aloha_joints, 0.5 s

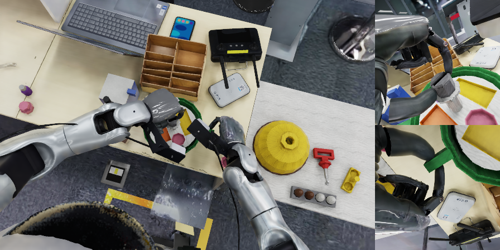R joints -25 -11 45 -71 29 -5 22, 419 -88 82, -4 50 -86, 99 10 1, 13, tips 62 133 71, 21 148 111, 8 114 53, -11 115 52, -33 111 53. L joints -44 12 -62 -82 -52 -26 11, 405 30 150, 11 -13 -99, -64 75 -17, 32, tips 47 -111 95, 15 -144 116, -6 -101 57, -21 -103 55, -45 -99 55. Camera 157 -85 1002, 28 7 -96, 26 -97 0
[-0.764, 0.210, -1.079, -1.428, -0.904, -0.446, 0.196, 0.38, 0.047, -0.111, 0.095, 0.015, -0.144, 0.116, -0.006, -0.101, 0.057, -0.021, -0.103, 0.055, -0.045, -0.099, 0.055, -0.444, -0.188, 0.791, -1.234, 0.501, -0.083, 0.391, 0.15, 0.062, 0.133, 0.071, 0.021, 0.148, 0.111, 0.008, 0.114, 0.053, -0.011, 0.115, 0.052, -0.033, 0.111, 0.053]

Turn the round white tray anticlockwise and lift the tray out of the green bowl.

[-0.799, 0.233, -1.028, -1.565, -0.843, -0.587, 0.253, 0.00, 0.047, -0.111, 0.095, 0.015, -0.144, 0.116, -0.006, -0.101, 0.057, -0.021, -0.103, 0.055, -0.045, -0.099, 0.055, -0.444, -0.196, 0.787, -1.250, 0.498, -0.073, 0.398, 0.37, 0.066, 0.129, 0.078, 0.021, 0.156, 0.113, 0.008, 0.114, 0.053, -0.011, 0.115, 0.052, -0.033, 0.111, 0.053]
